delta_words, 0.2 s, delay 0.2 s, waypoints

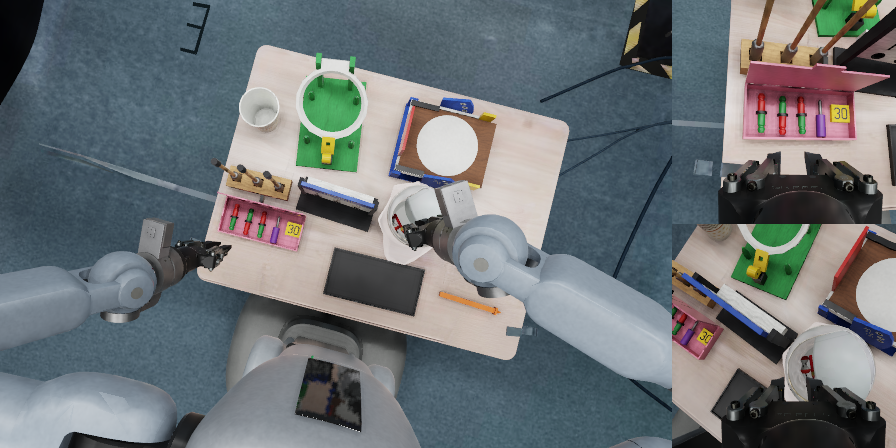R 145 904 38, -20 97 15, 94 15 32, 23. L -244 1010 -1, 31 93 19, 93 -26 -25, 26. Camera 1138, 0 100 5, 100 0 0

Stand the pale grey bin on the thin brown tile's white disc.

R left 16 down 18 near 5 tipnear 4 ccw 7 tipright 7 open 1 L right 0 close 1
